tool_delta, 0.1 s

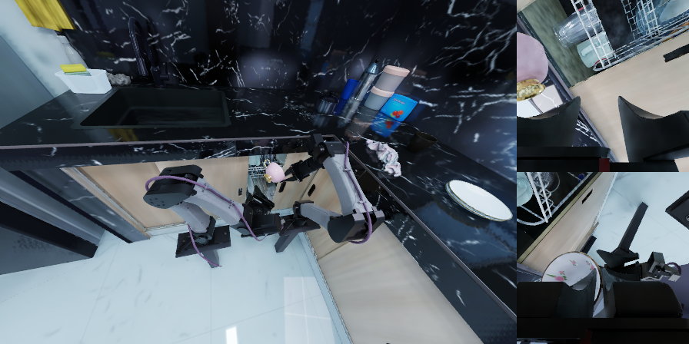R 165 484 424, -48 86 20, 49 45 -75, 9. L 42 549 391, 17 18 97, -43 90 -9, 56. Camera 335, 8 72 69, 99 -11 0

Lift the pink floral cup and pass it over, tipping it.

R500516553498481531491 L497497503500498505501
